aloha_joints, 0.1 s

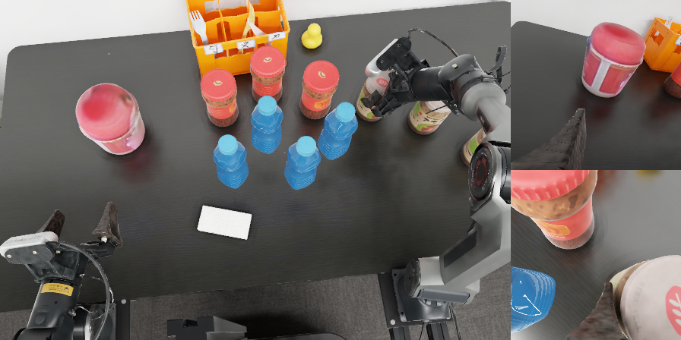R joints -11 99 -56 45 36 -86, 386 -288 80, 42 33 -84, 64 -77 2, 64. L joints -5 -1 1 -8 21 -12, 175 276 142, 94 -14 -32, -5 -96 28, 100. Camera -46 -5 895, 34 -2 -94, -11 -99 -1
[-0.079, -0.012, 0.019, -0.139, 0.364, -0.205, 1.00, -0.195, 1.734, -0.976, 0.791, 0.632, -1.501, 0.64]

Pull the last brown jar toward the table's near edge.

[-0.079, -0.012, 0.019, -0.139, 0.364, -0.205, 1.00, -0.196, 1.734, -0.976, 0.792, 0.633, -1.502, 0.52]
